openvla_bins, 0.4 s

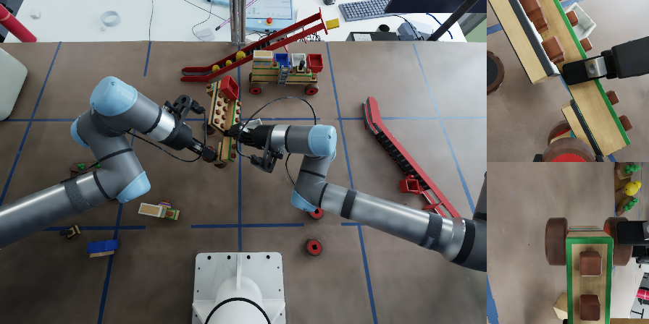R -43 -88 672, -80 -12 59, -53 -32 -79, 32. L -109 -26 642, 49 33 81, 71 39 -59, 52. Camera 699, 1 -32 -95

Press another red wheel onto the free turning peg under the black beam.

128 128 128 128 128 128 1 129 129 130 128 128 128 33
